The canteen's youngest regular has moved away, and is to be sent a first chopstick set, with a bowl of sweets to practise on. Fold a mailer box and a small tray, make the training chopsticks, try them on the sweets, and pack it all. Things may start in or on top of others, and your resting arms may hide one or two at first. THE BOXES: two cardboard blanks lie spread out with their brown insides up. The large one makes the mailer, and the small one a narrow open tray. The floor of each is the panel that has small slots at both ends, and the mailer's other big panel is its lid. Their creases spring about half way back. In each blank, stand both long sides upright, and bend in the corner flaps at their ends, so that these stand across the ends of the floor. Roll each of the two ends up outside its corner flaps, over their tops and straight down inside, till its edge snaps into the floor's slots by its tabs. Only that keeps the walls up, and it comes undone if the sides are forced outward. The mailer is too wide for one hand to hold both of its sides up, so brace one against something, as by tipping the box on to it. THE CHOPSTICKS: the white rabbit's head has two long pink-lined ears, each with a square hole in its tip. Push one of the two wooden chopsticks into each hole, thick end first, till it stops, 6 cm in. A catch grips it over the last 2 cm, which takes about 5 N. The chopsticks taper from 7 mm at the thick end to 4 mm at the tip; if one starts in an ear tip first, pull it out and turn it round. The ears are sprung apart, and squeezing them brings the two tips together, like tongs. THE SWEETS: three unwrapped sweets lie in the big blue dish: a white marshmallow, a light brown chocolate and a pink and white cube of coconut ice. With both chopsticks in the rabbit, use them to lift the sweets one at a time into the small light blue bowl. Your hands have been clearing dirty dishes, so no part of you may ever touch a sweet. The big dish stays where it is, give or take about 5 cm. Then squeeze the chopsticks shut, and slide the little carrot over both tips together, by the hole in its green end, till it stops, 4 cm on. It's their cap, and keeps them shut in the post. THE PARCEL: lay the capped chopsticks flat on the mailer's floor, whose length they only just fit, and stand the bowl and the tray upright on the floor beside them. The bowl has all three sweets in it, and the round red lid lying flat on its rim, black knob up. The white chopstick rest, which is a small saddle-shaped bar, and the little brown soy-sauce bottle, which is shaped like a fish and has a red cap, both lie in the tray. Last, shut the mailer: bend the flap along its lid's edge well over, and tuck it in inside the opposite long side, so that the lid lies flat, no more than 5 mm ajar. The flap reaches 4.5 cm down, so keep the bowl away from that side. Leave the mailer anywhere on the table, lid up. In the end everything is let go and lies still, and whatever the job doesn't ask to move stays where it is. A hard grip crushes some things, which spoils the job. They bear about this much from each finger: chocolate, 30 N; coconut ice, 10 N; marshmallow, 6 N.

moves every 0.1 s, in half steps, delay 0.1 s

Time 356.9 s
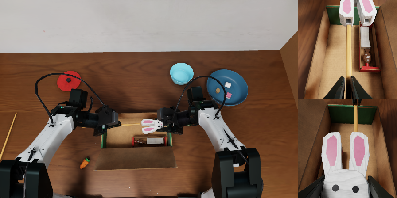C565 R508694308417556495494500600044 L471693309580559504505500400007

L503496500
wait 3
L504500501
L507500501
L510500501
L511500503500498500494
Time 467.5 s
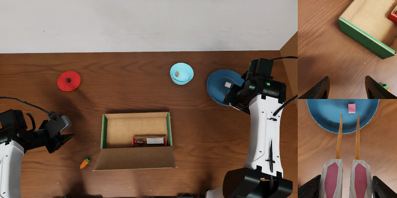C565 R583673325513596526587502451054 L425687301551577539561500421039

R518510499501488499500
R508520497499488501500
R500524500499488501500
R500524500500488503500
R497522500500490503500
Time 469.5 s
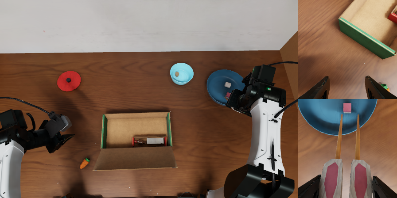C565 R587679325513595527589500455054 L425687301551577539561500421039

R496504501
R496504501
R496504501
R496504501
R496504501
R497504500
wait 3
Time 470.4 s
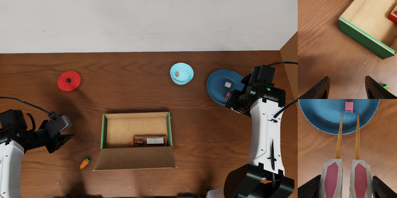C565 R586680325512596527590501456054 L425687301551577539561500421039

hold
R500498506
R499498510
R499498510
R499498510
R500498511
R501498510
R501498510
R501498510
R501498510
R503498508
R501498510
R503498508
R503498508
R501500507
R501500507
R501500507
R501500507
R501500507
R501500507
R501500507
R500504506
R500506503
R499504501
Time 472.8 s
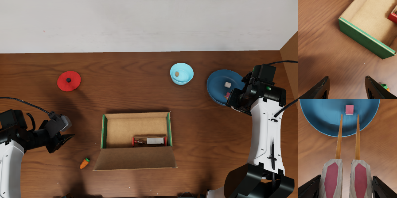C565 R587679326513595528590501456054 L425687301551577539561500421039

R499504501
R499504501
R499504501
R499504501
R499504501
R499506501
R499504501
R499502499
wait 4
R500502506
R503504511
R504506516
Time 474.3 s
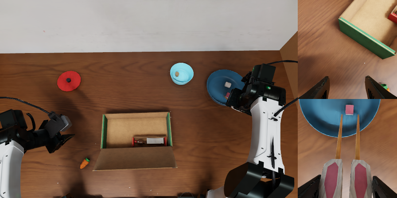C565 R587680327512595528590501456054 L425687301551577539561500421039

R504506516
R503504511
R504502513
R504502516
R504502513
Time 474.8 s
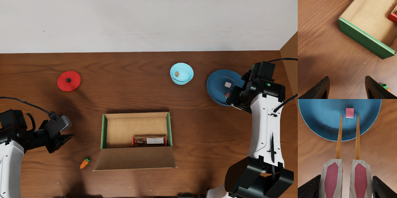C565 R588681329512595527590501456054 L425687301551577539561500421039

R501504507
hold
hold
hold
R500500503500500500493
R500500503500500500493
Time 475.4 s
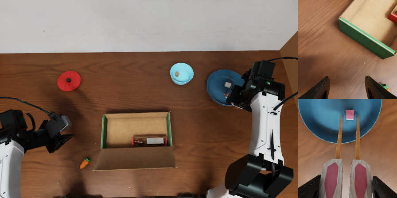C565 R588681330512595527590501456053 L425687301551577539561500421039

hold
hold
hold
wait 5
R500492500
R501484501
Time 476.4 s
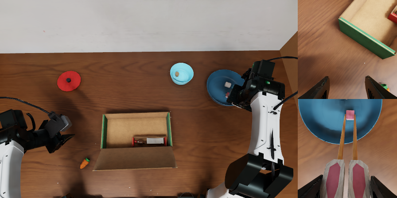C565 R588681330512595527590501456050 L425687301551577539561500421039

R501474501
R501470501
R499460501
R496452501
R487450507
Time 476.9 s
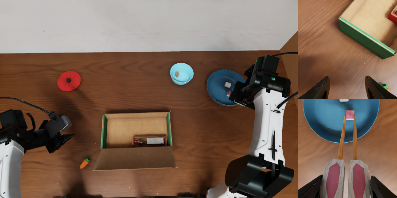C565 R588675330512596526590501456050 L425687301551577539561500421039

R479454513
R470458516
R468462518
R482476513
R497490506
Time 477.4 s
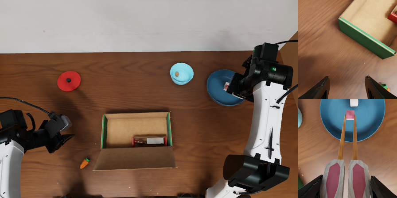C565 R582665333510596528591502458050 L425687301551577539561500421039

R507500496
R507504496
R508502494
R508502494
R507504496
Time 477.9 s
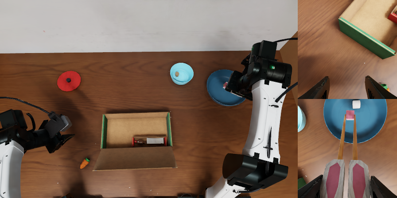C565 R581664334510595528590503457050 L425687301551577539561500421039

R507502496
R508502494
R508502494
R507502496
R508502497
R508502497
R508502497
R508502494
R508502494
R507502496
R507502496
